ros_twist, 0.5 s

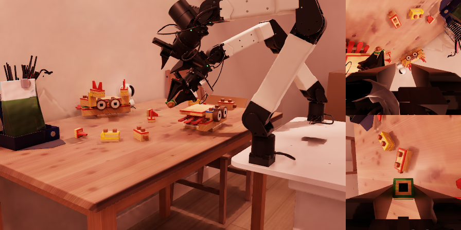R 398 161 127, 34 65 -68, -7 -70 -71, 31. L 328 282 257, 72 -23 -65, 61 67 44, 29. Camera -296 1139 334, 56 -80 -21, -82 -58 0

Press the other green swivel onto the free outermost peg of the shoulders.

right_twist: {linear: {x: 0.022, y: -0.048, z: 0.026}, angular: {x: 0.42, y: 0.57, z: -0.11}}
right_gripper: {position: 0.018}
left_twist: {linear: {x: 0.044, y: -0.084, z: -0.037}, angular: {x: -0.63, y: 0.28, z: 0.20}}
left_gripper: {position: 0.030}
